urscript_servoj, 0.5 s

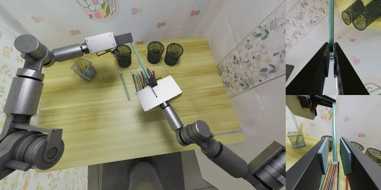R joints 126 -93 -144 -74 -35 32 54, 491 -5 172, 90 41 -13, 43 -89 14, 19. L joints -127 -108 86 -59 -62 61 -154, 596 63 256, 40 -91 -13, 52 34 -78, 6. Camera 251 28 640, 30 -4 -95, -2 -100 3
servoj([2.1975, -1.6199, -2.5128, -1.2892, -0.6113, 0.5629, 0.9388]) # right
rq_move(196) # right
servoj([-2.2223, -1.8811, 1.5086, -1.0267, -1.0765, 1.0699, -2.6825]) # left
rq_move(237) # left

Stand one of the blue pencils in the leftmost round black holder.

servoj([2.1725, -1.5711, -2.5109, -1.4891, -0.4917, 0.6855, 0.8008]) # right
servoj([-2.2562, -1.8691, 1.5145, -1.0667, -1.0543, 1.0940, -2.7519]) # left
rq_move(255) # left
